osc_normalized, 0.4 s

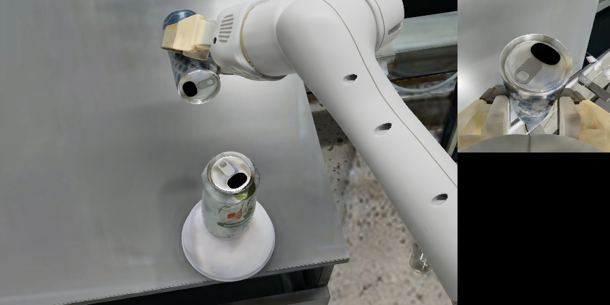R 730 -8 192, 46 51 -72, 7 79 61, 62. Camera 171 22 938, 48 -6 -87, -13 -99 0

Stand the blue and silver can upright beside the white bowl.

[-0.243, 0.201, 0.155, 0.333, 0.326, -0.469, 0.36]
